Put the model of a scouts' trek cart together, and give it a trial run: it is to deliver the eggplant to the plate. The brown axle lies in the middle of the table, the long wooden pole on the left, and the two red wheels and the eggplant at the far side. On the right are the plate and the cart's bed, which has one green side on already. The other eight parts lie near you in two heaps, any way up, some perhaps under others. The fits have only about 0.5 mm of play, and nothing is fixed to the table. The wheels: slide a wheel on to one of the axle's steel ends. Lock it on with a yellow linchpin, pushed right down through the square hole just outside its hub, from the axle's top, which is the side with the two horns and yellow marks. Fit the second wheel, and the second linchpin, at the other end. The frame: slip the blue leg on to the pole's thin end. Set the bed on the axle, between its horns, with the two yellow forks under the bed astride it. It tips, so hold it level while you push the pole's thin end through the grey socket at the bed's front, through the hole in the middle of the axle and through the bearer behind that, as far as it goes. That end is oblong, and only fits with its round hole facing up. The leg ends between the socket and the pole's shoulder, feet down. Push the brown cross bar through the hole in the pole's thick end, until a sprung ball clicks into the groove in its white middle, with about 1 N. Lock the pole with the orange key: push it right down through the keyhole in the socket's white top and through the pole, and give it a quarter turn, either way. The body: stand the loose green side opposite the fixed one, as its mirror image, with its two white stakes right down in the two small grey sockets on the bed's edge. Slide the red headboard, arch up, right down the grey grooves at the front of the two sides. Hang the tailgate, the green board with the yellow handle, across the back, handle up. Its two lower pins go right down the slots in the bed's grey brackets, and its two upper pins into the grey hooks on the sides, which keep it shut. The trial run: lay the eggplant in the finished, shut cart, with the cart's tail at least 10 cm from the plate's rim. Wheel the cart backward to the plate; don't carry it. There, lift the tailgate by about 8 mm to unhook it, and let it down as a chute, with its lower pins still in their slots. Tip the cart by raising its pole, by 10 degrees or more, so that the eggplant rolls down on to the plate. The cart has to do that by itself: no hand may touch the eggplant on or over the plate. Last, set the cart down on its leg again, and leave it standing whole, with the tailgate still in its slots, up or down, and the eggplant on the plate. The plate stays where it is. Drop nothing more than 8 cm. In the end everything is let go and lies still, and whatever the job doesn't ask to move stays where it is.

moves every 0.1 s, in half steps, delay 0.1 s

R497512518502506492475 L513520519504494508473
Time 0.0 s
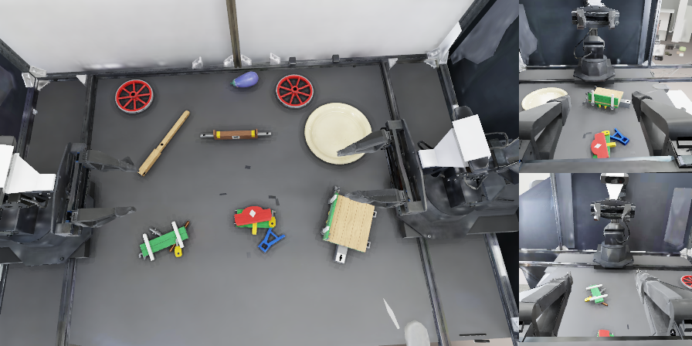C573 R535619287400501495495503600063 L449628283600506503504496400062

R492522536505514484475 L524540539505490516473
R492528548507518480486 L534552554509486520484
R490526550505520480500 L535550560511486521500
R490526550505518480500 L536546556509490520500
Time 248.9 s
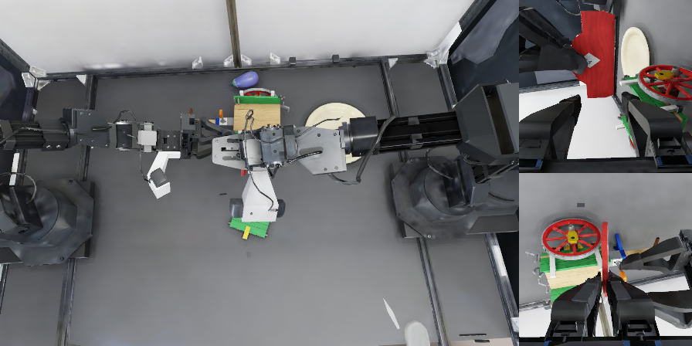C573 R493657305473589537404471498004 L485658318597524510476597496041

L482496503
L488498505
L492500508
L496498506
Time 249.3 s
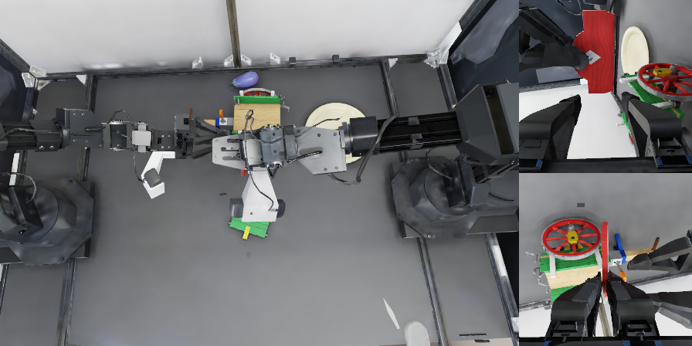C573 R493657305473589537404471498004 L483657318597524510477597496041

L496498506
L496500506
L496500508
L498500504
L498500504
hold
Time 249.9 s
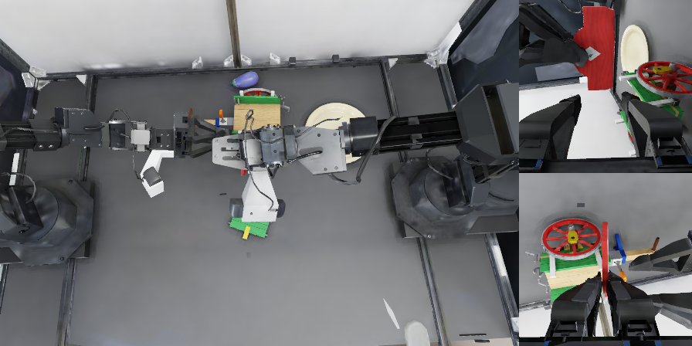C573 R493657305473589537404471498004 L482657318597524510477597495041

hold
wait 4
L498504504484492501488
L494506508472484503488
L494508510464478504493
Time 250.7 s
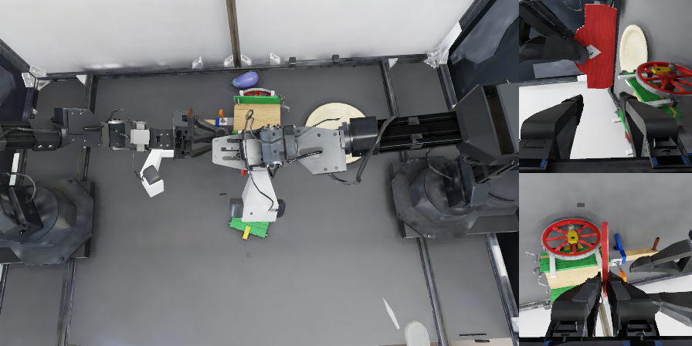C573 R493657305473589537404471498004 L482658319596524512477597489034

L494508508464478504500
L494512504462478504500
L494510504464478504500
L494510504464478504500
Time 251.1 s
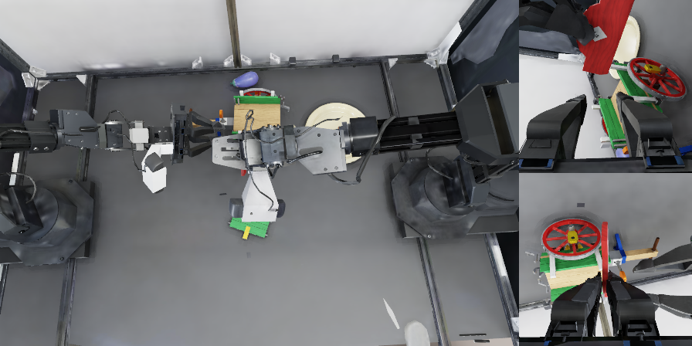C573 R493657305473589537404471498004 L480659322593530520479591464030

L494510504462478504500
L496510502462478502500
L496508504464478500500
L500502504466478499500
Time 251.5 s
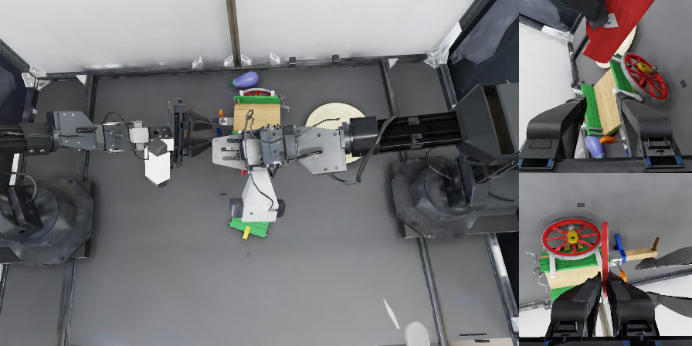C573 R493657305473589537404471498004 L478661323589537525485579440030

L502498508466476499500
L502498506466476499500
L502496506466478497500
L502496506466478497500
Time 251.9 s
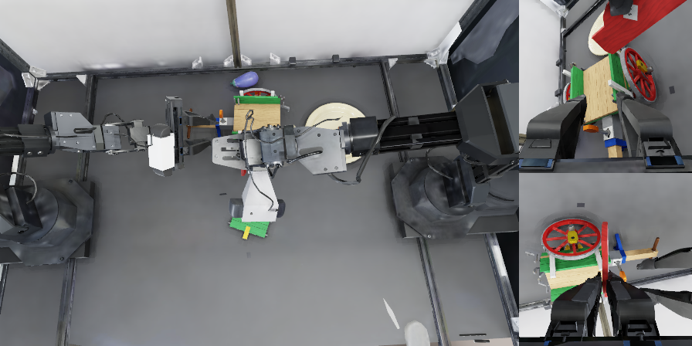C573 R493657305473589537404471498004 L477663325585543530496563422030

L502498506466476497500
L504498506466476497500
L504498504466478497500
L504496506466476495500
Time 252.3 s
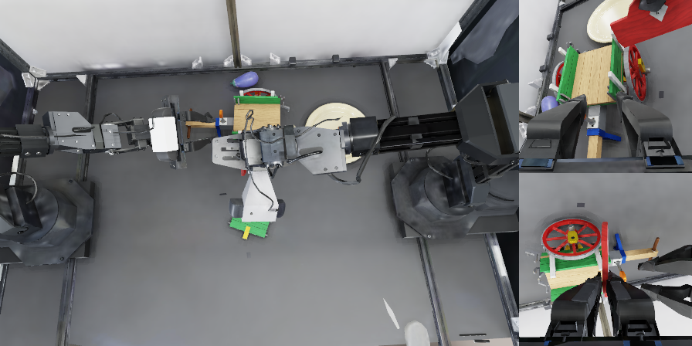C573 R493657305473589537404471498004 L475665326580550533513540409030

L502498506468476495500
L502498506468476495500
L504496504468476495500
L504496504468476495500
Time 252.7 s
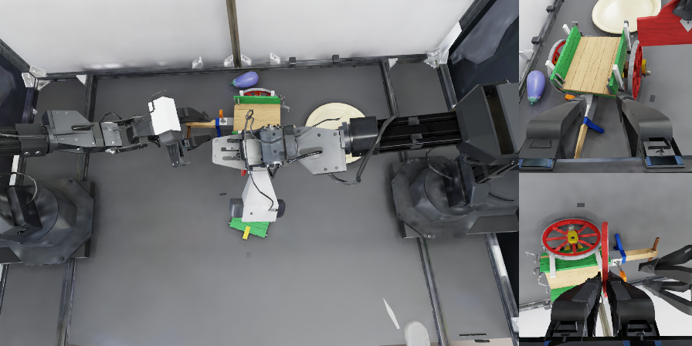C573 R493657305473589537404471498004 L474666328576554535528522406030

L504498504468476495500
L504496506468476495500
L504498504468476495500
L504502506470476497500
